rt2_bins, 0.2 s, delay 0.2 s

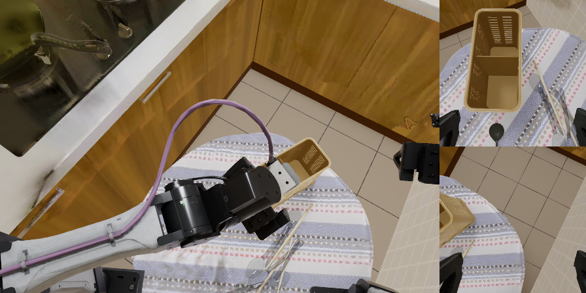R 271 -363 302, 46 -2 -89, -2 -100 2, 90. L 199 -72 255, 42 -55 -73, -80 -60 -1, 89. Camera 31 13 854, 40 3 -92, 7 -100 0

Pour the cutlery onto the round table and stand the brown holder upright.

0 128 128 128 128 128 128 0 128 128 128 128 128 128 1
